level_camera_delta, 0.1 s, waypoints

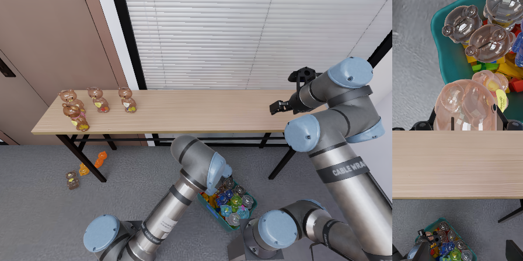R 355 487 507, -2 88 48, 100 0 4, 88. L 130 1184 542, -16 95 27, 38 32 -87, 63. Camera 1559, 1 77 64, 100 -2 0

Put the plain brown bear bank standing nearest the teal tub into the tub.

L499562522500500500460
